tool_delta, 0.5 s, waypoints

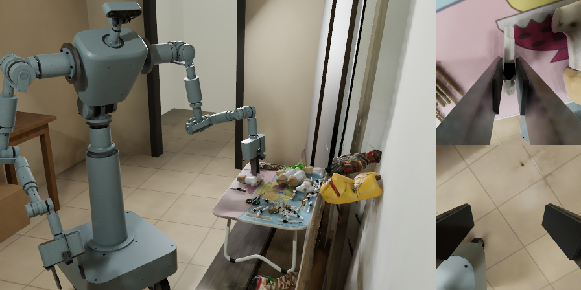R -567 1058 1367, 24 94 -25, -77 2 -64, 88. L 183 832 1889, 9 99 -6, -62 1 -79, 14. Base. Camera 855, 0 34 94, 100 0 0

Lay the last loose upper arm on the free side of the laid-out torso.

R499500500500500500500 L496500508500500500515
